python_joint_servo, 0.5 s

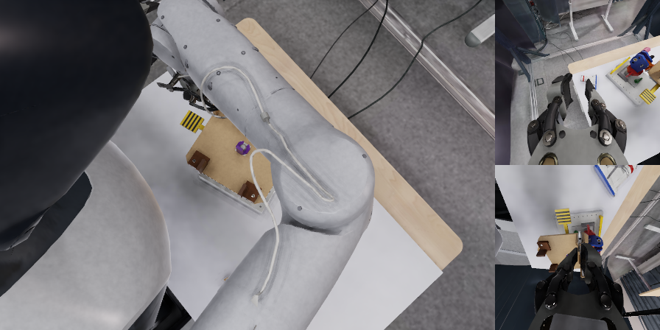R joints 8 -102 -18 -75 -4 -13 74, 323 137 274, 5 1 -100, 97 23 5, 4. L joints 4 7 40 -117 20 7 20, 363 364 281, 83 -30 -47, -34 -94 0, 22. Camera 142 -192 1115, 17 20 -96, 76 -65 0
right.servo_j([0.136, -1.783, -0.314, -1.314, -0.072, -0.233, 1.289])
right.gripper.move(0.004)
left.servo_j([0.072, 0.121, 0.695, -2.038, 0.353, 0.120, 0.350])
left.gripper.move(0.022)

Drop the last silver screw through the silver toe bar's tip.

right.servo_j([0.140, -1.770, -0.336, -1.370, -0.125, -0.167, 1.257])
right.gripper.move(0.000)
left.gripper.move(0.023)
